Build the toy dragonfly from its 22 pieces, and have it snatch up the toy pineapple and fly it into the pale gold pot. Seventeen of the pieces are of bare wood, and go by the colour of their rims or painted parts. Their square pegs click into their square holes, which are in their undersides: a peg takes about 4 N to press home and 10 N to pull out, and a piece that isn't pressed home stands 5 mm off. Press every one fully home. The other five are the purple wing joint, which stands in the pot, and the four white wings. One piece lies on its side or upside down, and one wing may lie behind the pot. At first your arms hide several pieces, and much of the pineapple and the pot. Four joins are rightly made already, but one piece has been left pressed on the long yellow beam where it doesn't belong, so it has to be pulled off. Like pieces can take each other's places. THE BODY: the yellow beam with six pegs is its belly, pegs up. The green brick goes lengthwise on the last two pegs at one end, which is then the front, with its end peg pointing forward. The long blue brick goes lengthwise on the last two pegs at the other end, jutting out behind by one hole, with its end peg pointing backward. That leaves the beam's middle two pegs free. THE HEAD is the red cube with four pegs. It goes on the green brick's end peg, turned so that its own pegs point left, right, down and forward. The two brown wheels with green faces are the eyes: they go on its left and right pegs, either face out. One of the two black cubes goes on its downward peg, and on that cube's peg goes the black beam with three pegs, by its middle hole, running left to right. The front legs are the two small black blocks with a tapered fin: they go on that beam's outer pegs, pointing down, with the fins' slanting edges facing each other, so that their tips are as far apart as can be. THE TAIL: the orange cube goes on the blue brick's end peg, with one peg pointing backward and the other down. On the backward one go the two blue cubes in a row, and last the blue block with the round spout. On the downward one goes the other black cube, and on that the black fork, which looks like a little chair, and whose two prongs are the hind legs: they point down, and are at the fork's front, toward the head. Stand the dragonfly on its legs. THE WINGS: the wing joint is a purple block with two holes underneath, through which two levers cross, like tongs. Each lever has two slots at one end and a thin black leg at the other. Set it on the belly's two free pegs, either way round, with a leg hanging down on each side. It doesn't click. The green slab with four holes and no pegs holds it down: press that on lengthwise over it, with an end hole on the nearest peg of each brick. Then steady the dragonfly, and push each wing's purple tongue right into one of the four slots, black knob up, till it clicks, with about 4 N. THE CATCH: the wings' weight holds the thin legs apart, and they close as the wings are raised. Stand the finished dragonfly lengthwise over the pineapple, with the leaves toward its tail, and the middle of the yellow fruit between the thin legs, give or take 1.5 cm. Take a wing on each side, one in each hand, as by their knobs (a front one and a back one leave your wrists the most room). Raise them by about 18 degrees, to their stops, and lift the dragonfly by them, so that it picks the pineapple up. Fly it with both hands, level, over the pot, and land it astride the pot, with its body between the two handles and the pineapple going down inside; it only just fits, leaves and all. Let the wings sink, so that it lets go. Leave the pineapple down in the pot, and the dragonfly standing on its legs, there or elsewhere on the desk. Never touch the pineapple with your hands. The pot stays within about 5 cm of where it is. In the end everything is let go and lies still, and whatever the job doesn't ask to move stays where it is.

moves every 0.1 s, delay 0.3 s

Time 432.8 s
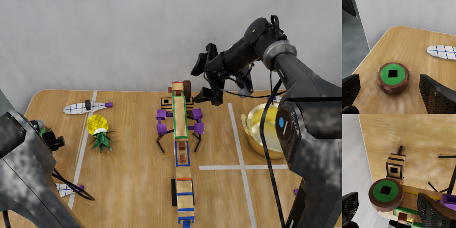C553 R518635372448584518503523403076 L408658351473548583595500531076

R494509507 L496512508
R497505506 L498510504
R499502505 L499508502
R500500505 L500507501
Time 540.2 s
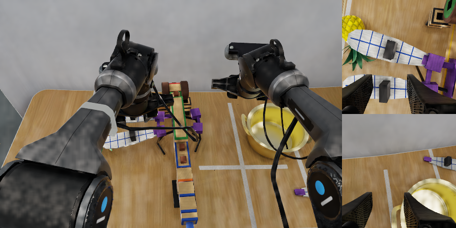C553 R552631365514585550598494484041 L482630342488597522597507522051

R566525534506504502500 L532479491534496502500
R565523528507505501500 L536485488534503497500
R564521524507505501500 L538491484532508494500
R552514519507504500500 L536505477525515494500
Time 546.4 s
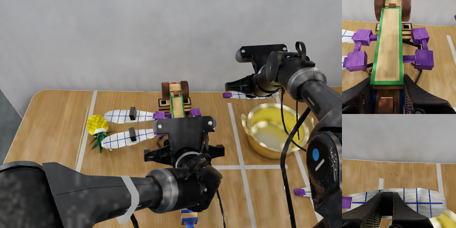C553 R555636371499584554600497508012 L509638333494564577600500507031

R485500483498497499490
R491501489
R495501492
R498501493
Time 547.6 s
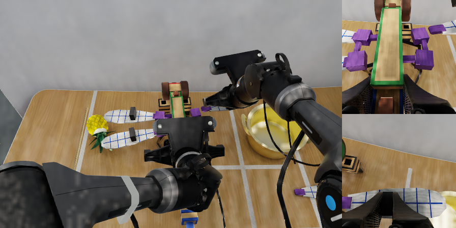C553 R541633360493584553598495521012 L509638333494564577600500507031

hold
hold
hold
R500500499
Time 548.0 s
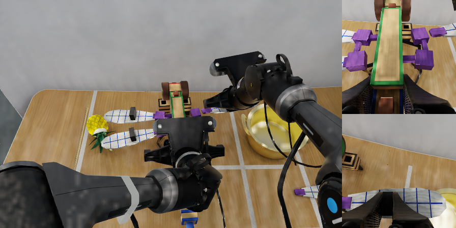C553 R541633359493585552598495521012 L509638333494564577600500507031

R499501499
R498501499
R497501499
R496500499
R496499500
R495499500
R495500500
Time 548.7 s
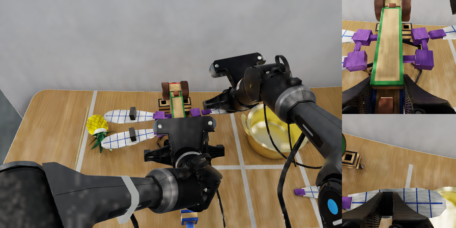C553 R540633358494585552598495521012 L509638333494564577600500507031

R495499500
R496499500
R497500500
R497500501
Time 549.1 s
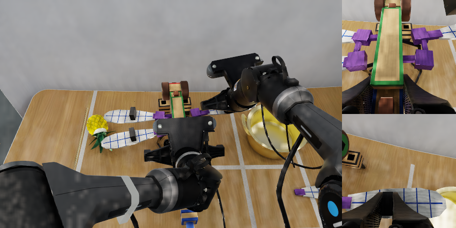C553 R539633358494585552598494521012 L509638333494564577600500507031

R498500501
R498500501
R498500501
R498500501
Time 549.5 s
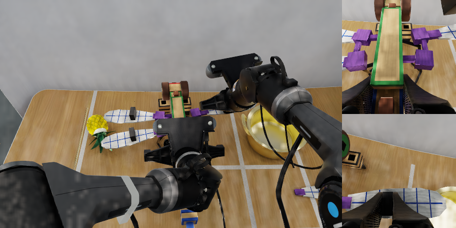C553 R539633358494585552598494521012 L509638333494564577600500507031

hold
hold
hold
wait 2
R498500500
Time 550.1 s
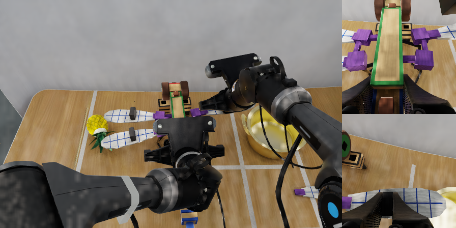C553 R538633358494585552598494521012 L509638333494564577600500507031

R496501499
R494501498
R495502498
R495501498 L503499500500501499490
R493501498500500501490 L507499500501503499490
R489501498499500502490 L511498500501504498490
R487501497499500503490 L515498501500506498490
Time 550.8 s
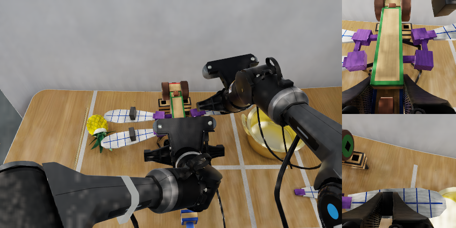C553 R537633357494585552598494521012 L509638333494564577600500507031

R487502497499500504490 L517498501500507498490
R488503497498499505490 L518497501500508497490
R491502498499499503490 L518497500501508497490
R494501499499497501490 L517497501501507498490
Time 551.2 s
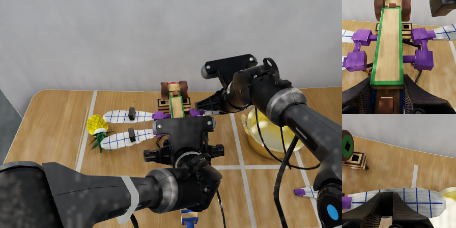C553 R536633357494585553598494520012 L509638333494564577600500508031

R493500499500499500490 L516497501501507498490
R493499499500500499490 L517497501501507498490
R494500498 L517497500501507497490
R494501497499503501490 L515497500501507498490
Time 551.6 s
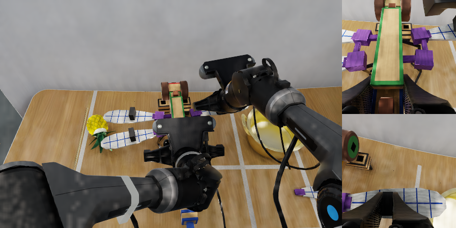C553 R534633357492585552598496521012 L509638333494564577600499508031

R494501497499503503490 L515498500500506498490
R494502497499502505490 L514498500500506498490
R493502498499500504490 L512498500500505499490
R492502499499499503490 L511498500500505499490
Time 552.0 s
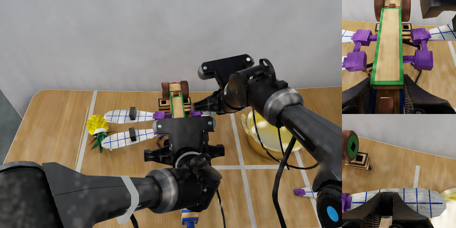C553 R535633357495585553598493520012 L509638333495564577600499507031

R495501500499499502490 L499499500500499500490
R499500501500499500490 L489501500500495502490
R498501500500499500520 L489501500500495502490
R497501500500500501520 L490500500500495501490
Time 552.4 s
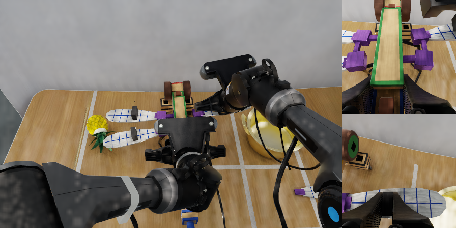C553 R536633357495585553598493520012 L510638333496564577600499506031

R497501500500500501515 L489500500500495501490
R497501500 L485501501500494502490
R497501500 L484501501500493503490
R497500500 L484501501500493503490
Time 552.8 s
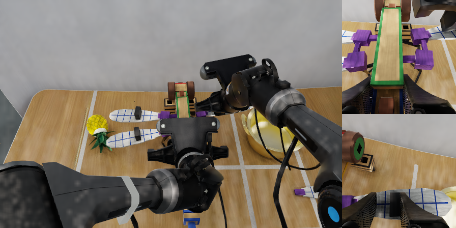C553 R536633357495585553598493520030 L512638333499564577600498503031

R498501500 L485501500500494502490
R498501500 L486501500500494502490
L487501500500494502490
L488501500500495502490
L489501500500496502490
R502501500 L492501500500497501490
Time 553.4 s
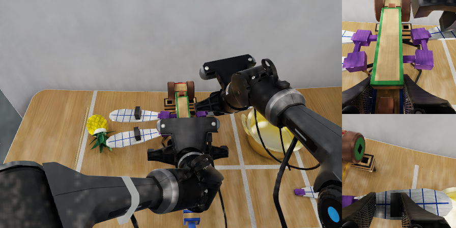C553 R535633357494585553598493521031 L511638333498564577600498504031

R503501500 L494501500
R503501500 L495501500
R502500500 L496501500
L498500500
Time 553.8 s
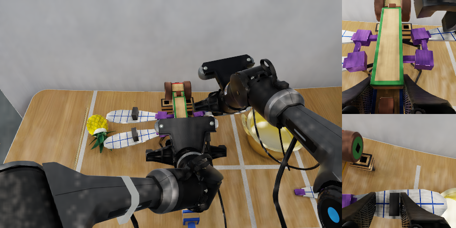C553 R534633357494585553598494521031 L510638333496564577600499506031

hold
hold
hold
R500497500
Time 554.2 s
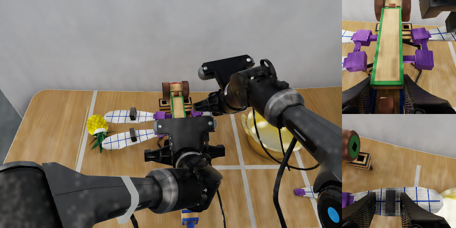C553 R534633357494585553598494521031 L509638333495564577600499507031

R499493499
R499485499
R499478498
R506475497
R514475496499501499500
R532486493497502497510
R546498491495503496510
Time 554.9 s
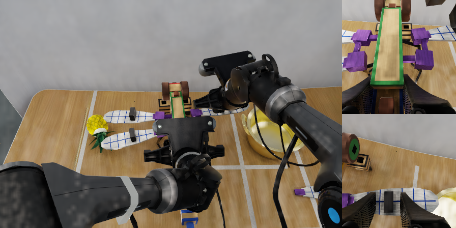C553 R535630357494585552598494520031 L509638333495564577600499507031

R561511485493503495505
R569521479491503495500
R572527471490504496500
R571528466490504498500
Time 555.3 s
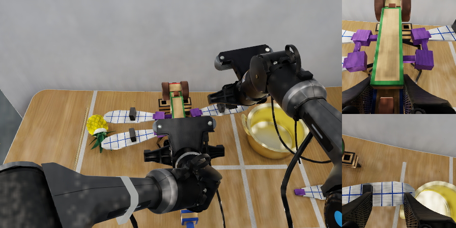C553 R546627356498587549598492517041 L509638333495564577600499507031

R566527459490504499500
R563527454491503500500
R557527447491503502500
R553527443492504503500
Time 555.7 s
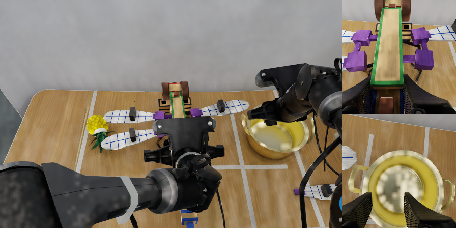C553 R570636347504592539599491511041 L509638333495564577600499507031

R544525441494504504500
R538525439496504505500
R526521447497503505500
R518516455499502504500
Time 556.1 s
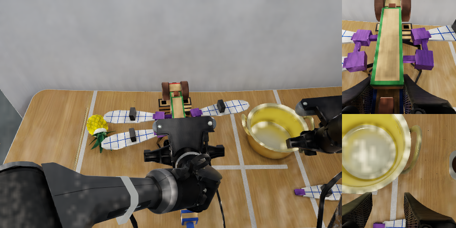C553 R591646329504595530600494505041 L509638333495564577600499507031

R509510471
R504506482500500502500
R500502492
R499500497
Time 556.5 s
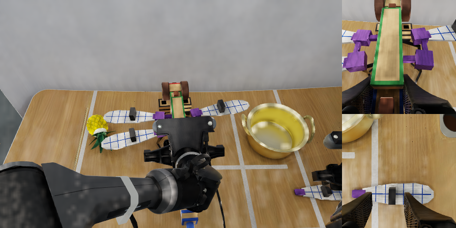C553 R600652312501596527600499499041 L509638333495564577600499507031

R497500498
R497500499
R497500499
R497500499
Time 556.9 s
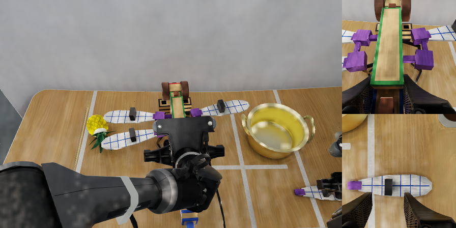C553 R601653309500596527600500499041 L509638333495564577600499507031

R497500499
R498499499
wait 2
R499504502500500500495
R498509504500500500495
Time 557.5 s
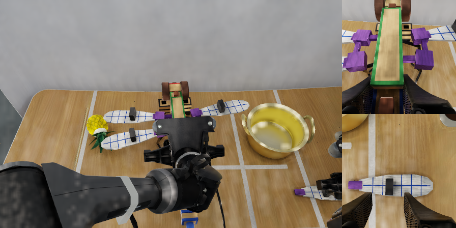C553 R601654309500596527600500499041 L509638333495564577600499507031

R498516506
R499523508
R501524509
R502523509
R502518507
